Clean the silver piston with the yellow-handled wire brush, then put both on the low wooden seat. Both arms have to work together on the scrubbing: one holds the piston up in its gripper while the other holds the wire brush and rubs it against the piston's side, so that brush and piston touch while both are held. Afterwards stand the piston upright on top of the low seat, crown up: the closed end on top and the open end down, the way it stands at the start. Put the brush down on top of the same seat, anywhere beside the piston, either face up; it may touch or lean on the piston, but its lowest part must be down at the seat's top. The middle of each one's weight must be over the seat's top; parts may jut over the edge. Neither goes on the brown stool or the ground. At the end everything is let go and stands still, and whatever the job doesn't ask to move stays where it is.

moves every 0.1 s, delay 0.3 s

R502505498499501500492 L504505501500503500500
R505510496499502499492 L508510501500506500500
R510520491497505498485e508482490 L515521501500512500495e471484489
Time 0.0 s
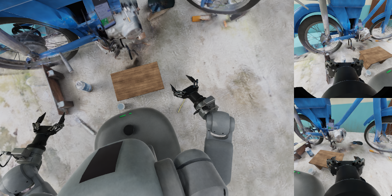C586 R542679291457557570586501552097e567639148 L379675245499560580600501500097e431640112

R513527488495506498490e511477488 L520529501500516499495e460482489
R512532485494507498485 L522535499498517499494
R513531486494508498490 L522534500499516499500
R510526487494507498493e507485494 L517527501499512499500
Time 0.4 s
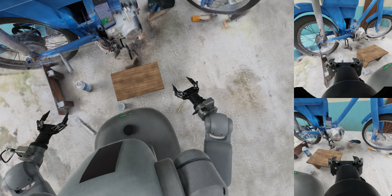C586 R546686288463561570589500546083e567636145 L384681246512559580599502484093e423638111

R512526488493509498490e512485496 L517527501499512499500
R511529486491510498491 L520528502500514500500
R509525488493509498494 L517526501500512500500
R509524490493510499490e502499500 L517527501499512499494
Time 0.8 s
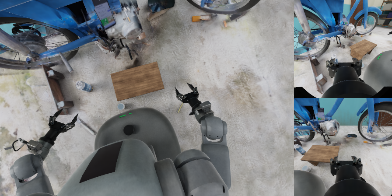C586 R552696284474568569594500535071e567632142 L392692247528560575594501465091e412636112

R512528488491512499491e505500503 L520529502499515499494
R509525488492508499493 L517526502500513500500
R509524489493509499489 L517527501500512500500
R512528488492512499491 L521529501499514499500
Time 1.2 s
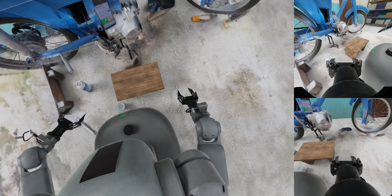C586 R557707279487576564598501519059e569631143 L400703248543559568585500447086e403639117

R508527487491508499494e537489516 L517526501499512500500
R508527488491508500490e532494519 L516526501499512500495
R511529489491510500491 L521529501499515499495
R509525491493508500493 L517526502500513500500
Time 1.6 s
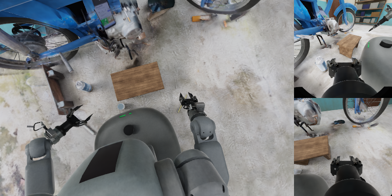C586 R561716275496582558600501506049e574630145 L406712249553559561575500434085e396642123

R509525491493509501490e514506516 L516527501500512500500
R512529489491511501491e515508519 L520529500499514500500
R511526492492509501494 L517525501499512500500
R510526493493509501495 L517525501499513499500
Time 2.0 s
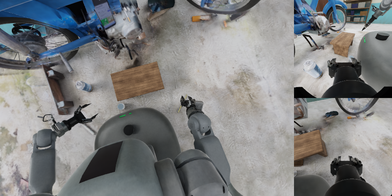C586 R565726270503588548600501492039e582631152 L413722250563559550562500421081e390647133

R511530492492511502500e504514517 L519529501499515499500
R509528492492510502500e509510519 L516526502500512500500
R511527496493508501500 L518527500499512500500
R509529497494508502500 L519528499499513500500
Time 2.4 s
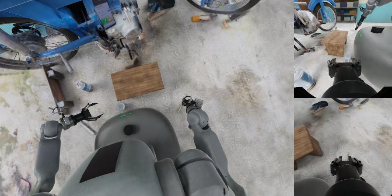C586 R570738266508593535597502474030e584636158 L422733251573559534542500409081e387653145

R508528496495507502500e508507518 L518524502500512499500e493508534
R505525497496506502500e515501520 L514521500499511500500e491504531
R506519501497503500500 L510519499499510501500
R504515502497502500500 L509515499499508500500
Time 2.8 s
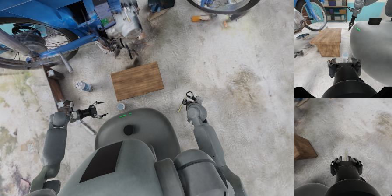C586 R573749264509596527593502463030e585641165 L430743252579558521526500403081e387658158

R502512501498502501500e514497517 L508512499499506499500
R501510501499502501500e520492519 L506509500499505500500e493498516
R503507500 L504506500500503500500e489495512
R502506500498500500500 L502506498500503501500
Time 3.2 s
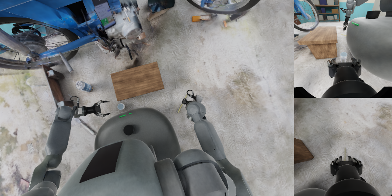C586 R574755264508597523591502458030e589641170 L433749253580559511514499401081e385660167

R501505502e515493517 L502507497499503500500
R501505503499501500500e519490520 L504505500500503500500
R503505501 L504505500500503500500
R501506501499501500500 L504506500500503500500e494497511
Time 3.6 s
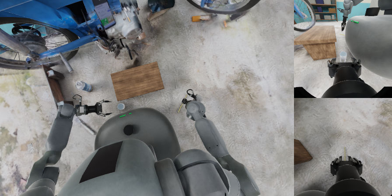C586 R574758265508597521590502457030e594640175 L435751253581559507510499400081e383659172

R500504501e511494513 L502504500e491495509
Re511492512 L499502498
R502500500 L499501498
hold
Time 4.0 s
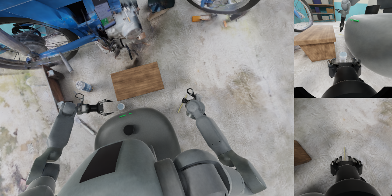C586 R575759265509598520590501456030e597638180 L436753253581558505507499400081e383660175

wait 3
R502506502 L506504501
R503513504 L512509502
R504518504500499499500 L518512501
R503518503e503503514 L517512501
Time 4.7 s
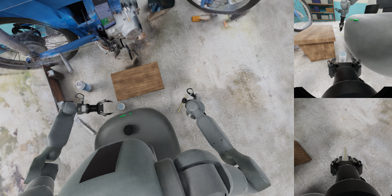C586 R575760265508598520590501456030e599637183 L436753253581559504506499400081e382659176

R502517501e505500514 L515510501
R504513501 L512508501
R503511500 L509506500
R501506500 L505504500e499499504
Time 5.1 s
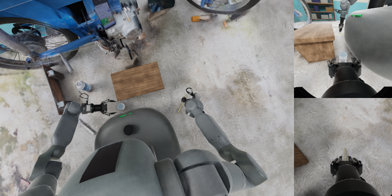C586 R576767267509597521590501457030e599639186 L443758254581559505506499400081e386661177

R501505500501499500500 L505503501e498499504
R500505501e503498506 L504504500
R501506500e503499507 L505504500
R501505501 L506504500
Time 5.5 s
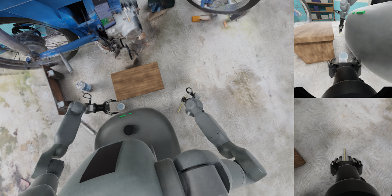C586 R577770268509597521590501457030e599640189 L446760254581559505506499400081e387662179

R501506501 L506503501
R501505501 L505503500
R501503500 L504502500
L502501500
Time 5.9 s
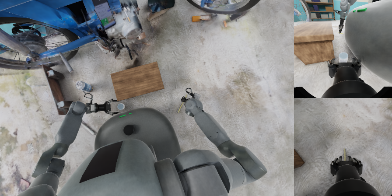C586 R577772268509597521590501457030e600640191 L447761254581559504507499400081e387662180

hold
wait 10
R500502499500500500471 L500500500500500500460
R500502499500500500471 L500500500500500500460
R499501499499500500481 L500500500500500500460
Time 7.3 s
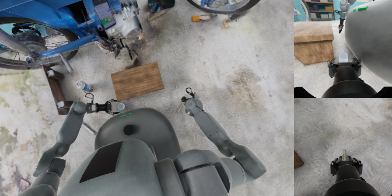C586 R578772268509597521590501457030e600640191 L448762254581559504506499400081e388663180

L500500500500500500460
L500500500500500500460
L500500500500500500460
L500500500500500500460
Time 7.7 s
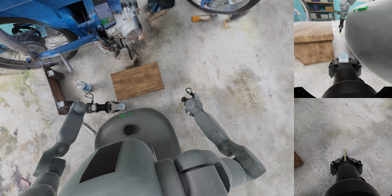C586 R578773268509597521590501457006e599640191 L448762254581559504506499400050e388663180

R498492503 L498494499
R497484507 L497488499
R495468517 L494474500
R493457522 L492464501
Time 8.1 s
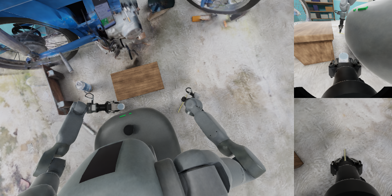C586 R577773268509598520590501457006e600640191 L448761254581559504506499400050e388662179

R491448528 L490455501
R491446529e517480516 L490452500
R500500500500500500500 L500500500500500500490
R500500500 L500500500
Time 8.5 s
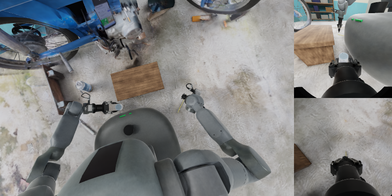C586 R574758274509598519590500457000e602637193 L445749253581559504507498400050e383659175

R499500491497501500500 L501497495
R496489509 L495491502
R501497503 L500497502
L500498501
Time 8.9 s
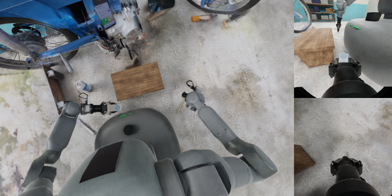C586 R573753276508598519590501456000e605634195 L443746252580559503506497400050e380657172

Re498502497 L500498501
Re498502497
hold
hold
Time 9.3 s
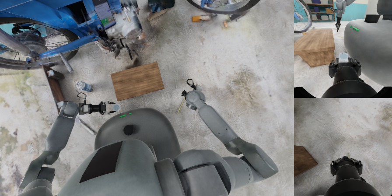C586 R573753277508598519590501456000e605634195 L444745252581559504506498400050e379657172

hold
hold
hold
hold
hold
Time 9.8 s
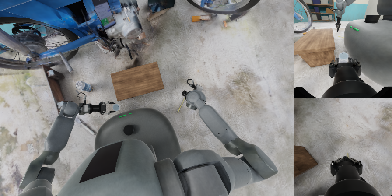C586 R573753277508598519590501456000e604634194 L443745253581559504507498400050e379657172

R501505495500500500528
R501509489500500500528
R502518479500500500523
R502523473500499500507e502495493
R502519477e502495496
R503518485
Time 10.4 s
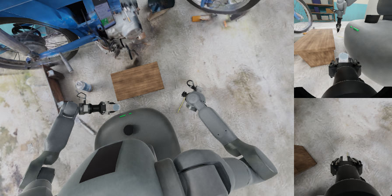C586 R573755274508598520590501457027e604634193 L443745253581559504507498400050e379657172

R503519492
R502520491500499500500
R501516493
R501513497
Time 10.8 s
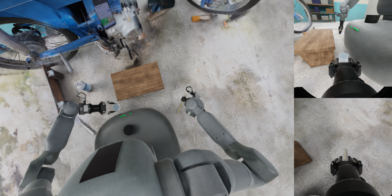C586 R574763267508598520591501458028e604634191 L443745253581559504507498400050e379657172

R500511500
R501509502
R501507501501500500500
R500507501
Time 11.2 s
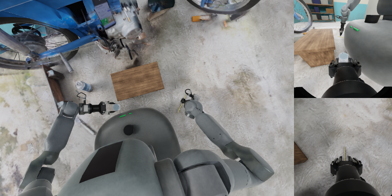C586 R575768265508598520591501458028e603636191 L443745253581559504507498400050e379657171

R500507501
R500507502
R500506502
R499504501
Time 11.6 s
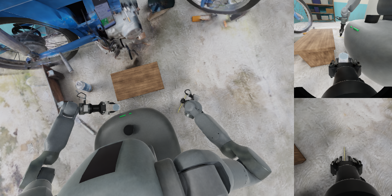C586 R575771265508597521591501459028e602637191 L443745253581559504507498400050e379657171

hold
hold
hold
hold
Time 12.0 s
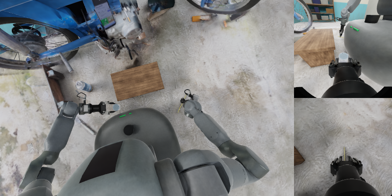C586 R575772266508597521591501458028e601638191 L443745253581559504507498400050e379657171

hold
hold
R500500500500499500473
R500500500500499500473
R501500500500500500482
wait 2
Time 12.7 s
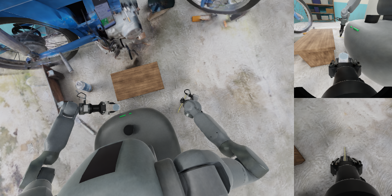C586 R575772266508597521591502459012e601638192 L443745253581559504507498400050e379657171

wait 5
R500491500
R499482501
R496471508 L500498500
R494466513 L500497500
R494466515 L500497500
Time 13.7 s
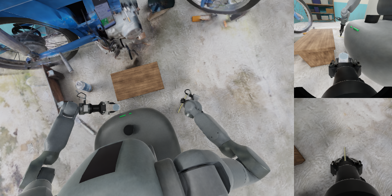C586 R576771266508597521591501459006e602637191 L443745253581559504507498400050e379657171

R493467515 L498491499
R493466516 L497486499e488490498
R492465518 L496483500e486489498
R495476512 L499489499
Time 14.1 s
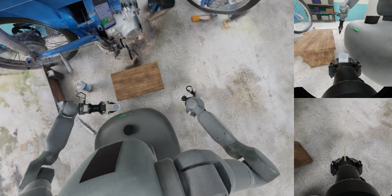C586 R574757270508598521591501458006e606632192 L443743252581559504507497400050e378656171

R493469516500498501496 L498478499500500500490
R491458520e512484520 L495464498500498500490
R486447532500498500496e513484528 L492455501501496500490
R482448532 L495453502501494500490
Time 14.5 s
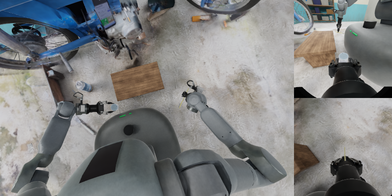C586 R572746275507598519591501459006e608628196 L442736252581559504508497400050e373651168

R473452530500497500496 L501453506501491500490
R465457528500497501496e503496540 L506453510502489500490
R463469522499497501496e502496541 L513463513502490499490
R468480514499496500496 L516473515501490499490
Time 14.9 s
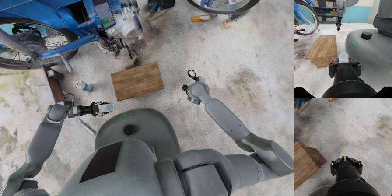C586 R565726286508598518592500460006e611625206 L438719253579560512518496402050e368644161

R468486509498497501496 L517478516501489500490
R476491504e497499523 L513485509501494500490
R473494505e496500525 L516489511501494499490
R472494505498497499496 L518492517500489499490
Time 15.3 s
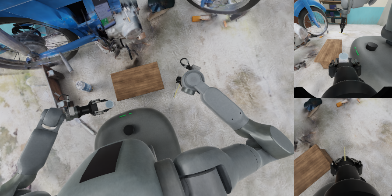C586 R554716293506598518593501463006e610626218 L442708258577560524532497405050e366641156

R462493506498497501496 L523490519501488499490
R472498503e490508521 L516492512501493500490
R471500502e490504523 L517495512501493500490
R472499503498498499496 L520498517501490500490
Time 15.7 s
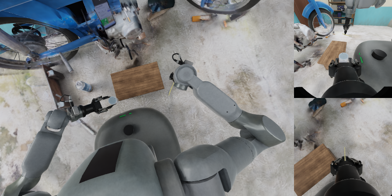C586 R543712297506598517593500465006e607629227 L448704264573559535545498411050e370643153

R461499504498498500496 L528496517500490499490
R472501502 L518497511500494499490
R475503499 L518496512501495499490
R469503500498499500496e486494532 L519498518501493500490
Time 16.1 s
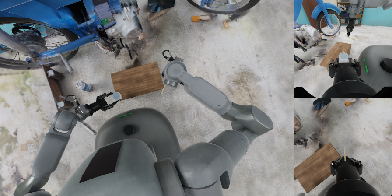C586 R529711300504599516594502465006e600633239 L456703271566560546558498419050e377649153

R461502502498498501496 L527496519501493499490
R475504500 L518497512500496499490
R477503499e487497521 L515497510500497499490
R477502501e486494524 L513498512501497500490
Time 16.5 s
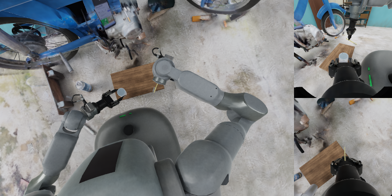C586 R520711301504599515594501466006e596632249 L462702276562559551564499423050e383655154

R475501501 L515498511501497500490
R480503498499498500496 L511500508
R483502500e489495516 L510499507500498500490
R489501501e493489516 L506500505
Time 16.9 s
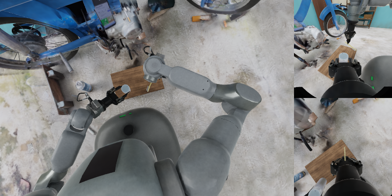C586 R509711302503599514594501466006e590630259 L468701281559559555569499427050e390660157

R492501500 L506500504
R493502498 L505501504
R491501499e494491513 L505500504500499500490
R492500500e495486515 L505501503
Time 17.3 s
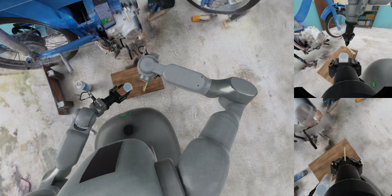C586 R505711303503599514595502468006e586628264 L471701283558559556570499429050e393662158

R495501500 L505500503
R495502498 L505500503
R493501499e494489512 L504500503500499500490
R495500499e496488510 L503501502
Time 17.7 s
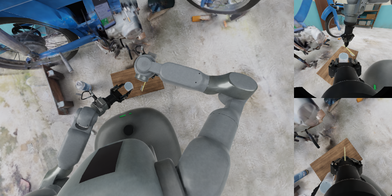C586 R502711303503599514595502468005e584626268 L472701284558559557571499429050e394663159

L502501500
R502502498 L502501500
hold
hold
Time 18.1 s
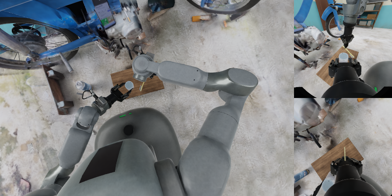C586 R500711303503599514595502468005e583623270 L473701285557559558572499430050e396663160

hold
hold
hold
hold
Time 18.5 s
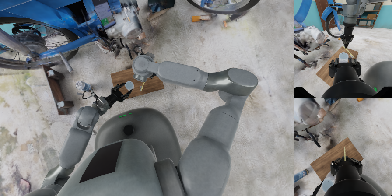C586 R500712303503599514595502468005e582623271 L473701285557559557571499430050e396664160

R486500505
R472499510
R474499507
R482499496e486491515
R486499489e489487514
R486499486
R486500482
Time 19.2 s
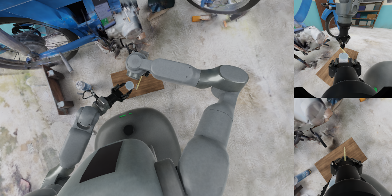C586 R492711305503599513594502467005e576624275 L473701285557559557571499430050e396664160

R493500496
R499501509e498487508
R503501517e500484508
R507501521
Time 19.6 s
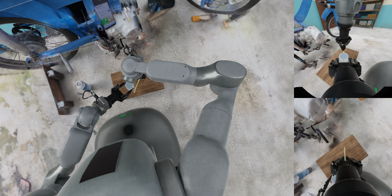C586 R489711300504599513595501468006e574621278 L473701285557559557572499430050e396664160

R502501504
R497499491
R493498483
R492499482e495495505
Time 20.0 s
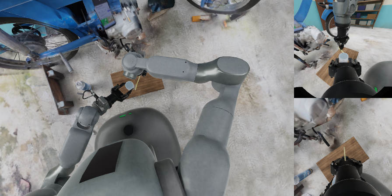C586 R490711306503599514595501467006e573618280 L473701285557559557572499430050e396664160

R496501494e496492505
R501501508
R504502516
R505501518
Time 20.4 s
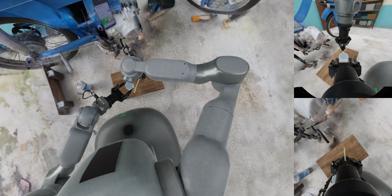C586 R488711301503599513595501468006e573617280 L473701285557559557572499430050e396664160

R501499505
R496498493
R492498484
R492499482
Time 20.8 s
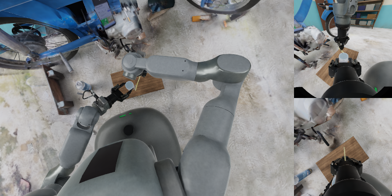C586 R490712305503599513595501468006e573616281 L473701285557559557572499430050e396664160

R496500494
R500501507e499494503
R504502516e500492503
R506501519
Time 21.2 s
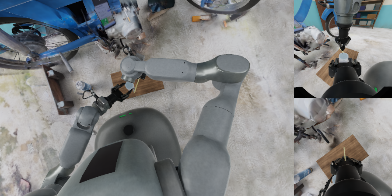C586 R488711301503599513595501468006e573615281 L473701285557559557572499430050e396664160

R502501505
R496499491
R493498483
R492499481
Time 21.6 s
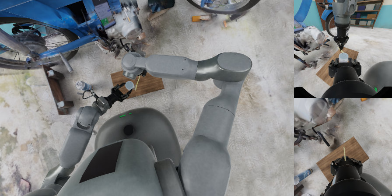C586 R490711306503599514595501467006e572614282 L473701285557559557571499430050e396664160

R494500488
R497501499
R501501508
R502501510
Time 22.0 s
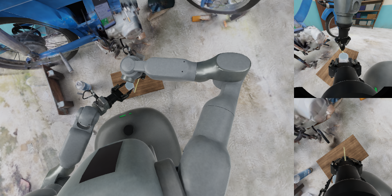C586 R488711301503599513594501467006e572614282 L473701285557559557572499430050e396664160

R501500507
R501500506
R500500507
R501500508
